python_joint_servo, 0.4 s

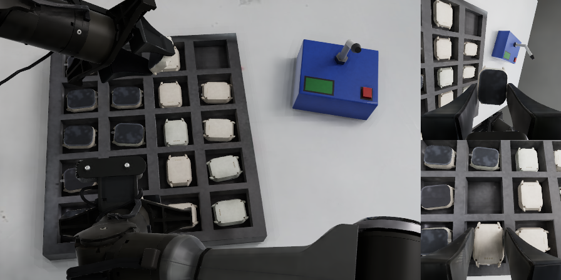R joints 62 116 -77 -36 54 95, 185 77 67, 50 2 -87, 7 -100 1, 37. L joints -9 100 -72 -54 54 -2, 351 46 198, 18 -73 -66, 18 -64 75, 38. Camera -10 0 724, 41 -5 -91, -1 -100 5
right.servo_j([1.082, 2.030, -1.337, -0.633, 0.941, 1.661])
right.gripper.move(0.037)
left.servo_j([-0.151, 1.746, -1.257, -0.949, 0.936, -0.039])
left.gripper.move(0.038)

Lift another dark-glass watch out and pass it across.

right.servo_j([1.084, 2.065, -1.302, -0.665, 0.859, 1.713])
right.gripper.move(0.026)
left.gripper.move(0.027)
